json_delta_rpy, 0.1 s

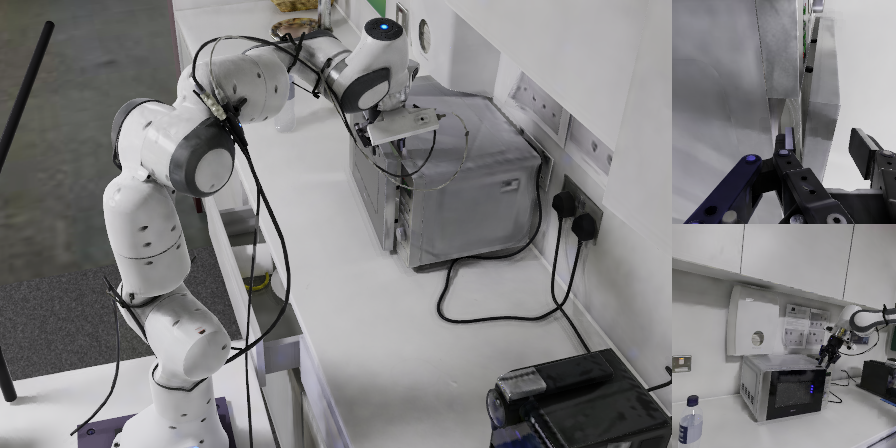R 346 -499 271, 30 -17 -94, 4 99 -16, 47. Camera -1075 4 1201, 77 -21 -60, -26 -96 0

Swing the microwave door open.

{}
